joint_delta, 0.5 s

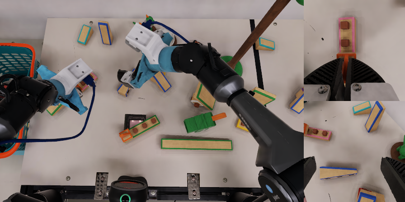R joints 28 106 -81 39 35 -55, 402 37 139, 36 62 -70, 86 -50 0, 94. L joints -18 87 -53 12 40 23, 336 225 65, 38 3 -92, -66 -69 -29, 6. Camera 117 -22 690, 28 1 -96, 1 -100 0

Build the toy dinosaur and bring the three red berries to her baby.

R500500500500500500501 L502506508505491497494
